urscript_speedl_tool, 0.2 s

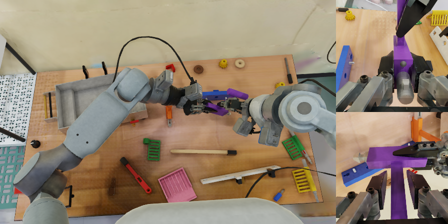R 180 765 339, -41 81 42, -88 -47 6, 28. L 157 794 339, 88 47 -6, -1 -11 -99, 16. Camera 965, 0 92 38, 100 0 0

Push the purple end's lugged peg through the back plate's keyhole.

speedl(in_tool([0.004, 0.002, -0.073, 0.00, 0.00, 0.00]), a=5) # right
rq_move(181) # right
speedl(in_tool([0.019, 0.000, 0.002, -0.05, 0.14, -0.19]), a=5) # left
rq_move(255) # left
